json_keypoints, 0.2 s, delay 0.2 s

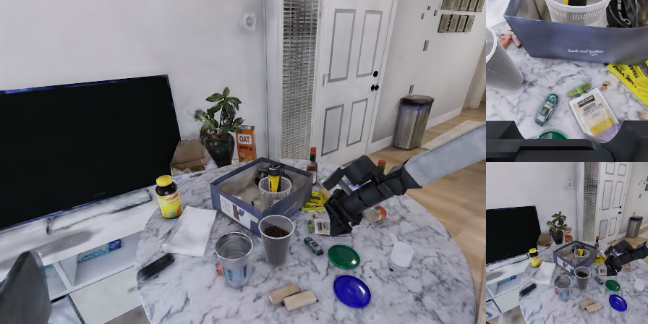R 476 22 66, 64 10 -76, 13 -99 -2, 50. Camera 255 596 572, 67 -61 -43, -70 -72 -6
{"arm": {"points": [399.3, 10.4, 157.6, 471.4, 57.0, 66.6, 480.7, -12.7, 65.5]}}

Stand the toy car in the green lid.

{"arm": {"points": [435.0, 73.8, 167.7, 505.5, 93.1, 66.6, 489.2, 26.6, 65.8]}}
